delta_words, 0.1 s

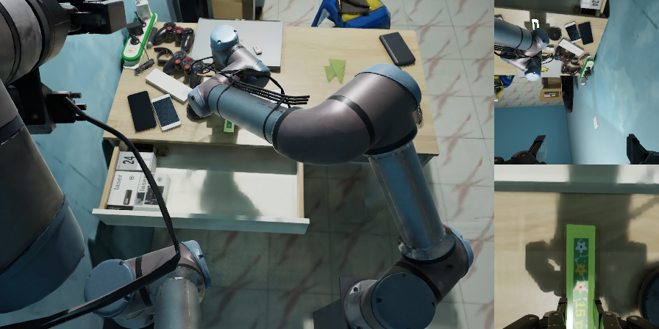R -76 978 717, 0 100 0, -100 0 8, 31. L -218 273 342, -15 56 81, -99 -12 -10, 87. Camera 997, -2 89 45, 100 2 0

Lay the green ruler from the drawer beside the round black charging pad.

R right 1 down 6 tipaway 0 close 30
